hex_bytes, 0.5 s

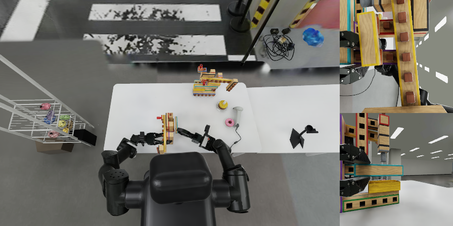R 56 1228 347, -90 0 43, 0 100 -1, 31. L -2 1196 278, 100 0 2, 2 1 -100, 31. Camera 1337, -1 93 37, 100 1 0

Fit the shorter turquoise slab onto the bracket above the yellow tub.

7EB7EF82180F81A7DCFFF800800800800800800FFF
